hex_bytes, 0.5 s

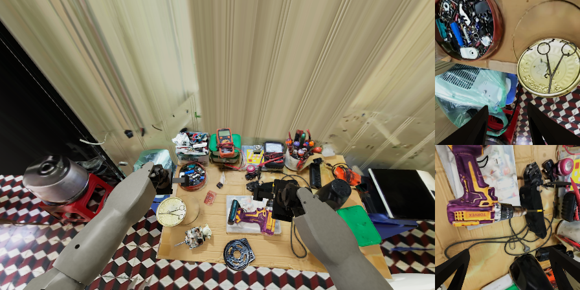R 217 713 288, 1 95 33, 19 -32 93, 89. L -228 776 382, 0 97 25, 2 25 -97, 43. Base. Camera 936, -1 79 62, 100 2 0

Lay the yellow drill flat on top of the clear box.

84A78181F83381A7DF00180080080080080080081D800800800
